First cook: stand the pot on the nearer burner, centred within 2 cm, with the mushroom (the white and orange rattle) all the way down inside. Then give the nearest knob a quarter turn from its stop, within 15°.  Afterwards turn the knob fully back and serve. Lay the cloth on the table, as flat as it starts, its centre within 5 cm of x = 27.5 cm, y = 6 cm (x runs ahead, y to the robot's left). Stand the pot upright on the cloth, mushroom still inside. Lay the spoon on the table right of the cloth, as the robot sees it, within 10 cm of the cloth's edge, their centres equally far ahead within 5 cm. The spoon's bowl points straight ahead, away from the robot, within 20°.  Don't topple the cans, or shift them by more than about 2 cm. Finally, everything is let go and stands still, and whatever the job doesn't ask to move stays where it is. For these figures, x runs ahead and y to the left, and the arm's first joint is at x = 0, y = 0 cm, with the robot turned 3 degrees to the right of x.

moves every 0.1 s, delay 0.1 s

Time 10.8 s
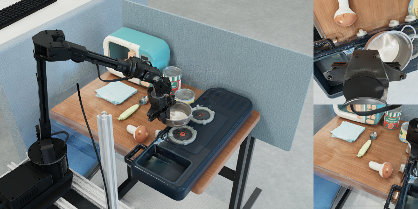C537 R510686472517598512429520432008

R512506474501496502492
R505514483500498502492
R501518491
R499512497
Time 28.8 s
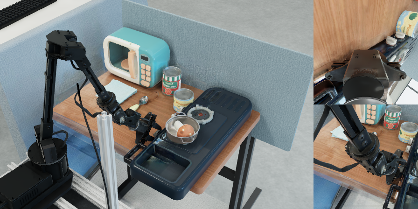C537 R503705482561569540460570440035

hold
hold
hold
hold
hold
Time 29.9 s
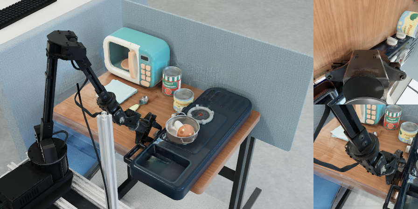C537 R503705482561568540461570441026

R500500499500500500489
R500501499500500501490
R500501499500500501490
R502497502497499501490
R504493505495499501490
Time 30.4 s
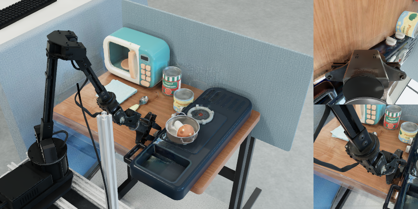C537 R503705482561569540460569440026

R506491506490499504490
R507491506486500507490
R506495506481499512490
R506498505477499515490
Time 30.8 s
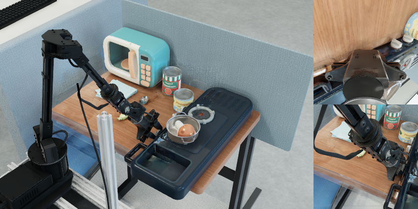C537 R504705482551582525452552429026

R504499504476498514490
R504499504477498514490
R503500503478498514490
R503500503479498513490
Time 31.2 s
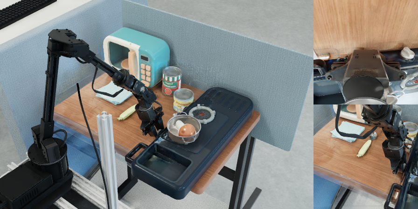C537 R504706482527596490444507417026

R503501502478499514490
R503502502478499514490
R503502502478499514490
R502502501478499514490
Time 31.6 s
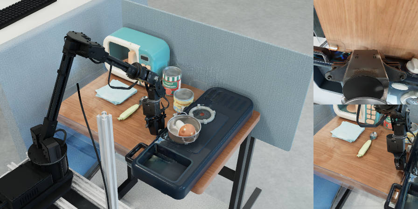C537 R504706482505591460447468421026

R502503501478499514490
R501503500477499514490
R500503500480499512490
R500502499482499510490
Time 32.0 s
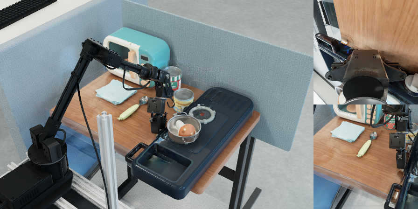C537 R504706482489577437456439434026

R499500497490499506514
R498498495496500502509
R494497497498501500505
R491496501499502500500
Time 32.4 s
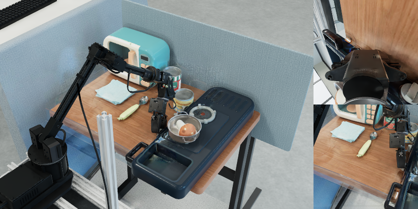C537 R503707482485568428462429441035

R488496505
R484497507
R490497505
R497497501
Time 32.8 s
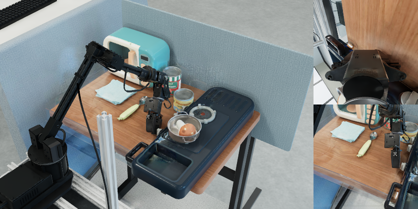C537 R499707483485568428462429441035

R500498499
R500497499
R500497498
R500497499
R500497499
R500497498
R500497499
R500497499
R500498498
R500497498
R500497499
R500497499
R500497499
R500497498
R499497498
R500498499
R500498499
R500498499
R500498499
R500498499
R501498500
R501498499
R500498499
hold
R500499499
R498488502500500500500
R496479505501499500500
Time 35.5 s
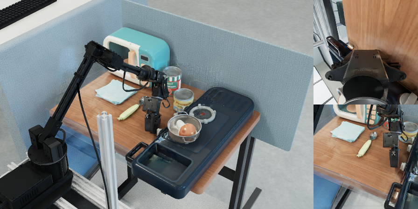C537 R498705484484567427462428442035

R497477512507512495500
R496481517512525492500
R493490518515534490500
R489497519516540489500
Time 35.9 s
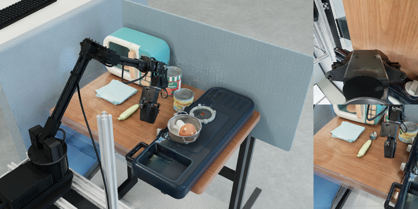C537 R494699491470577445440439448035

R488499519514541486500
R486499520512541485500
R485498523510539483505
R485498524508537481505
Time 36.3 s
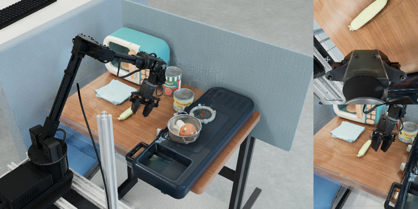C537 R489700500466592482407464489036

R486498525506536479500
R486498525503535479500
R487501525501532480500
R489505523499530480500
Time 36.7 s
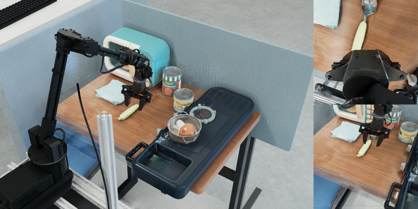C537 R485700510491600500410492543039

R491512515498515489500
R494517507
R500509502
R502503499
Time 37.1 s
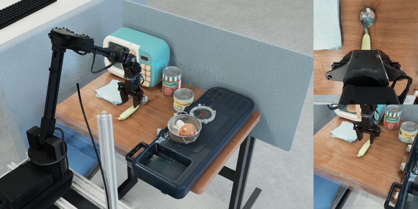C537 R482704514501600500417501555039

hold
hold
hold
hold
hold
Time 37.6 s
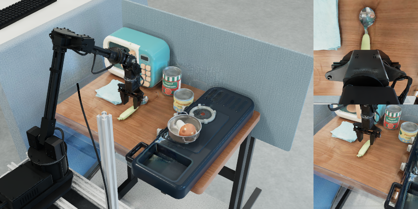C537 R482704514501600500416501555039

hold
hold
R499511499500502501500
R497521498499505502500
R498521499500504501500
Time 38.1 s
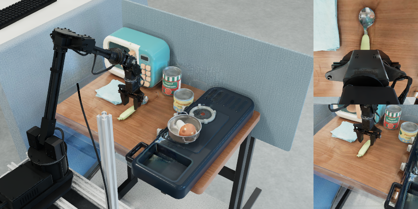C537 R483707514501600499418502557039

R498516499
R499506500501500500460
R499500501501500500460
R499499501501500500475
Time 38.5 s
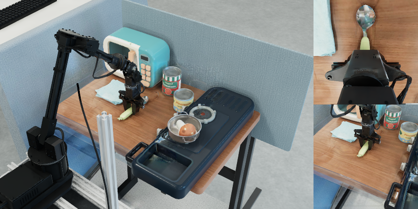C537 R483710514501600499418502557022

R499499502501500500480
R499499501501501500480
R499499501501501500480
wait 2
R501485494
R501470486
R499478468
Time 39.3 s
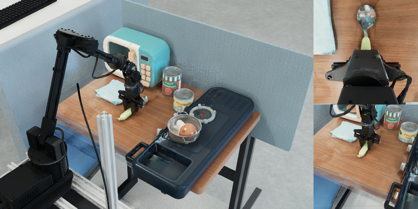C537 R482707512501600499417502556020

R497491453
R499499453500501500490
R503496464
R504506478501502500490
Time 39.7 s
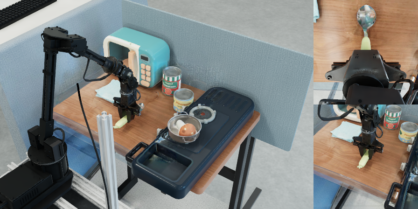C537 R480705497500600497416502554020

R504517487
R503517495
R501514498
R501506501501501500514
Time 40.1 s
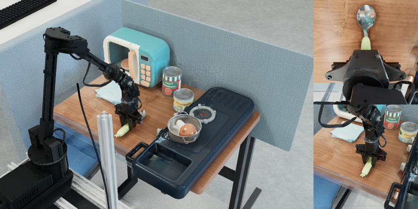C537 R481710493501600498417502555020

R502500501502501500514
R501499501501500500512
hold
hold
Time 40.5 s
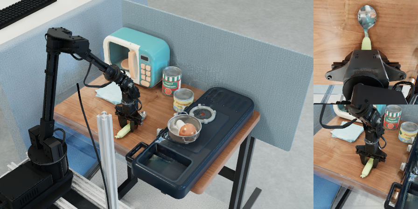C537 R481710493501600499416501555033

hold
R502499500
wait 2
R503483503501500499500
R505466505502500497500
R496470527501494498500
R488481549500488499500
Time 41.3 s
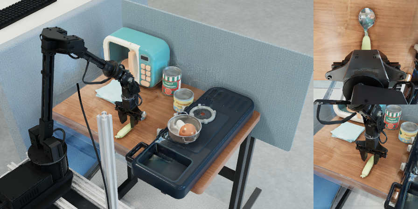C537 R482704495502600501417501555033

R478495559499484500506
R473505560498483501506
R474506553498484501506
R476505548498486501500
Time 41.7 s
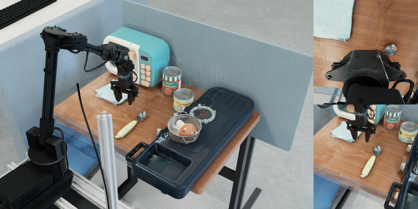C537 R476700520503600503407501537039

R479504540498488501500
R481504535498489500500
R483506527497490500500
R485510521497491500500
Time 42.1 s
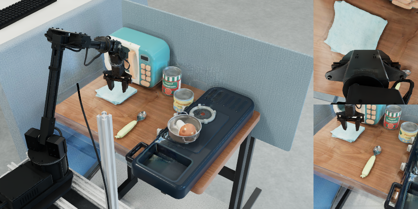C537 R470700534502600503403501525040

R490513511498495500500
R493515503
R496509500
R498502499499500500500
